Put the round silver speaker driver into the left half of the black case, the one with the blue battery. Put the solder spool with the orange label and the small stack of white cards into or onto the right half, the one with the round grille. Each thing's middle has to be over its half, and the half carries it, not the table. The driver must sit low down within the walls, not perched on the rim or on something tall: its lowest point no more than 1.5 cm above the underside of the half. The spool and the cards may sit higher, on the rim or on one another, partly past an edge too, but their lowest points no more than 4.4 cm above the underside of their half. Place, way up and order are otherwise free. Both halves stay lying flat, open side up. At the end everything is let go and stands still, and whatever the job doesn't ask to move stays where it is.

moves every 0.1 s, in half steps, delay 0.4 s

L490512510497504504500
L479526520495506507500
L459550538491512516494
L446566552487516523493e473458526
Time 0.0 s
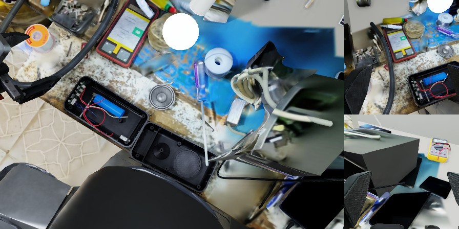C581 R572633235512525596599497488083e528639181 L451637300564557551564498423082e421633243

L431584565484520529492e471448548
L425594571484522529500
L431590565486520524495
L431584558487518526500
L448564538489514522494e511474567
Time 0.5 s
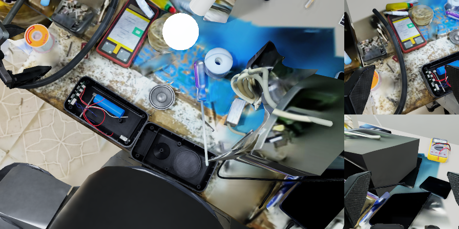C581 R572633235512525596599497488083e528639181 L442648308560569541557499418075e419629249

L458546523492510518500e510474552
L479524507496506509500
L495506507
L500494504
L502488508
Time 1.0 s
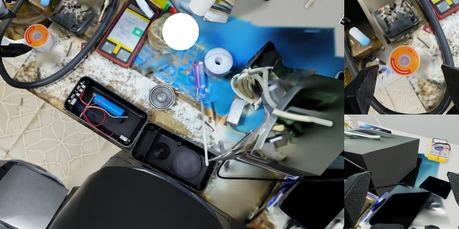C581 R572633235512525596599497488083e528639181 L430664320552582526547499412067e419623263

L502488508
L502488508
L502490508
L501492506
L500494504
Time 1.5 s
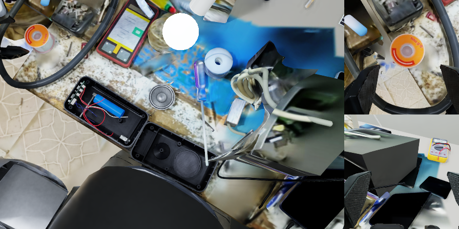C581 R572633235512525596599497488083e528639181 L429666320551582525546498411067e419622265

hold
hold
hold
hold
L510512501
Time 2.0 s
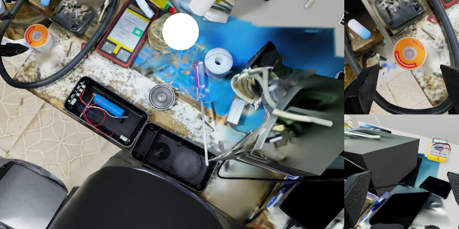C581 R572633235512525596599497488083e528639181 L429665320551582526546500411067e419622265

L519526506
L529544507
L528558505
L521554500
L513546499
L507530496
L503518496
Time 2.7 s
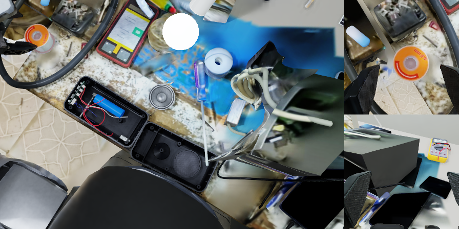C581 R572633235512525596599497488083e528639181 L434669323553580527546500411067e421624266

L502510495
L502510495
L503508496
L503508496
L501506497
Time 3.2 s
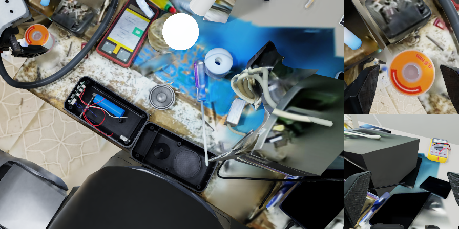C581 R572633235512525596599497488083e528639181 L435674323552581527546500411067e423627267

hold
hold
hold
hold
L500500500500500500474
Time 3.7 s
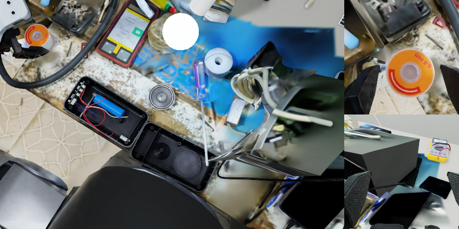C581 R572633235512525596599497488083e528639181 L435675323551582526545500411067e423627267

L500500500500500500474
L500500500500500500485
L502500499500500500492
L502500499500500500492
L500500500500500500492
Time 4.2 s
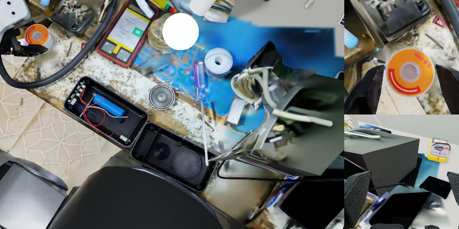C581 R572633235512525596599497488083e528639181 L435675323551582526546500411049e423627267

L506480494
L512462489
L542438468501510497490
L568422458505518497490
L599434432505532497490
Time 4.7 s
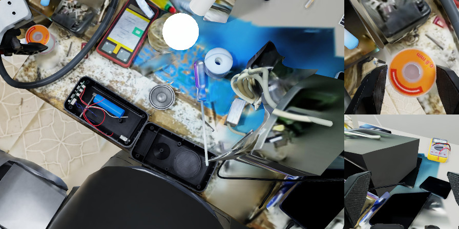C581 R572633235512525596599497488083e528639181 L435675322551582526545500411049e422626266

L618450419507540496490
L625464408506546494490
L622474401504546495490
L620480398503548496490
L619488393499548498490
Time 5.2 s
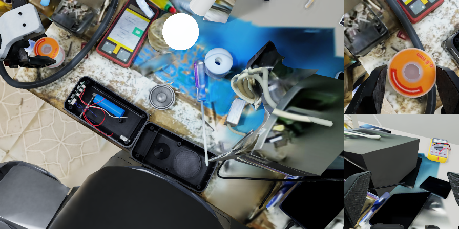C581 R572633235512525596599497488083e528639181 L449665309553583516531498405049e417623258

L618496390498548501490
L616500386498546501490
L610510380496546502490
L605518376493546504490
L589526379489544508490
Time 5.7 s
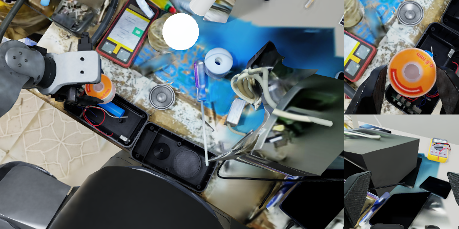C581 R572633235512525596599497488083e528639181 L475660289558581499496502400049e419623261

L571534376483538511490
L545536400484528513490
L524530432492522514490
L505520472497510511490
L501510490498504505490
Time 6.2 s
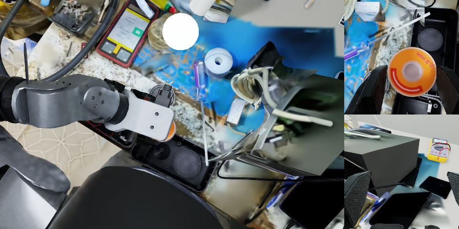C581 R572633235512525596599497488083e528639181 L502660268558580482463506407049e432623280

L499504498
hold
hold
L505498497
L504498498
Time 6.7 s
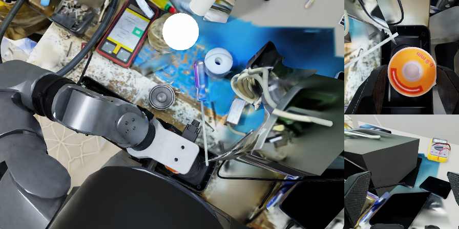C581 R572633235512525596599497488083e528639181 L504663260551582474455500411049e444629285

hold
hold
hold
L514512492
L526524488
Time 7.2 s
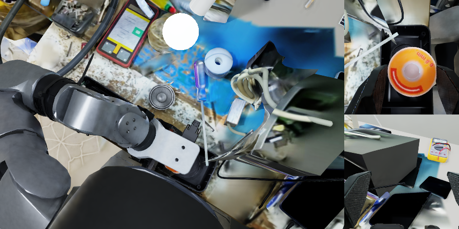C581 R572633235512525596599497488083e528639181 L504664260550582474455500411049e445630285

L523540492
L514550504
L506546503e489492501
L502538499e489494501
L500526500
L502518499
L499510503
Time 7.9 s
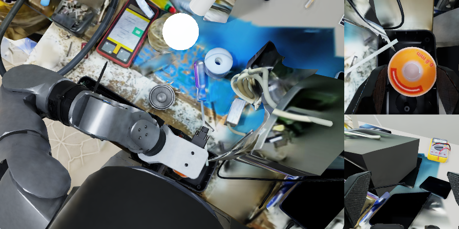C581 R572633235512525596599497488083e528639181 L508671258550582473454499411049e447632284

L498506501
L497502504
L496502502
L496502502
L496502502
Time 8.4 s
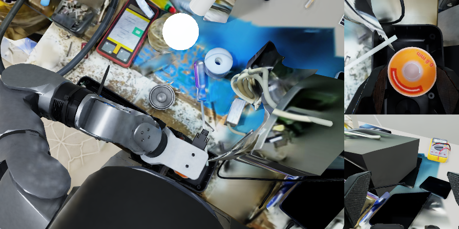C581 R572633235512525596599497488083e528639181 L509674257551582473454500411049e446631284

L496502502
hold
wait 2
L499502503500500500514
L498502501500500500507
hold
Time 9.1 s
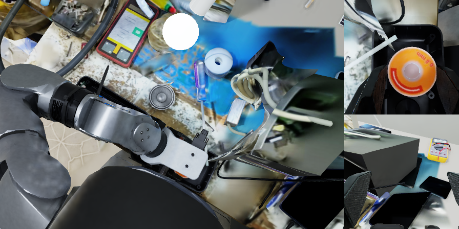C581 R572633235512525596599497488083e528639181 L509674257551582474454500411049e446631284

L504498495
L503498496
L503498496
hold
L505482504
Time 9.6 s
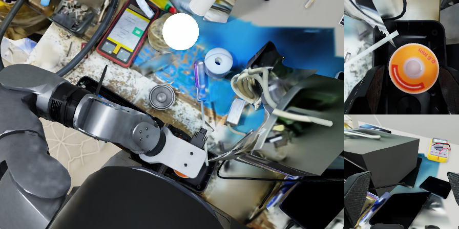C581 R572633235512525596599497488083e528639181 L508675258550582474455500411056e445631284

L510464510
L523448529497480499500
L533442544494460497500
L533460552491440496500
L530480559491430496500e524546469
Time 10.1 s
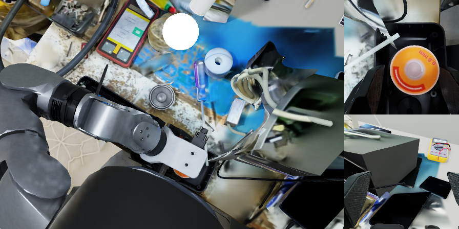C581 R572633235512525596599497488083e528639181 L509673259551582474454501411056e447632283

L526494561491424496500e512536468
L525498559490424494500
L530498547487424489500
L530498550492424489500
L531498552493424488495e517528464
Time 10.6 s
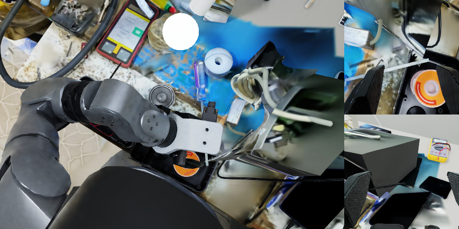C581 R572633235512525596599497488083e528639181 L517665269561579494494498400056e453639279

L530498550495424487495e525528459
L525502546499430489500
L521502543500436491500
L514502533502452495500
L509502525502466495500
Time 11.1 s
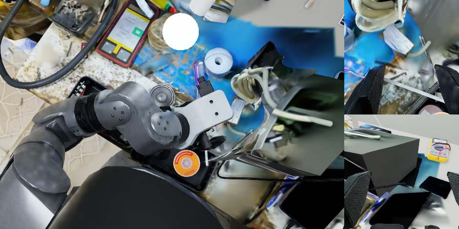C581 R572633235512525596599497488083e528639181 L524665279563574525548489413052e456645271

L504502511502482499500
L502500504502494499500
L503500496
L503498496
L503498494
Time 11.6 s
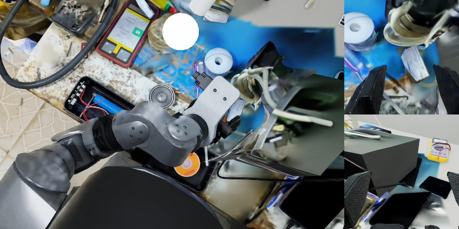C581 R572633235512525596599497488083e528639181 L527665286554571546574486434051e461649265

L503500494
L502498495
hold
hold
hold
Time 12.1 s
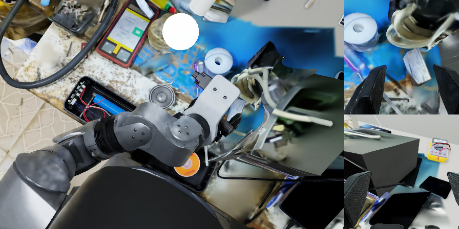C581 R572633235512525596599497488083e528639181 L527666286554571546574486435051e461649264

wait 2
L515514499500498500500
L529526498
L530542502500496500500
L527546508
L520542512
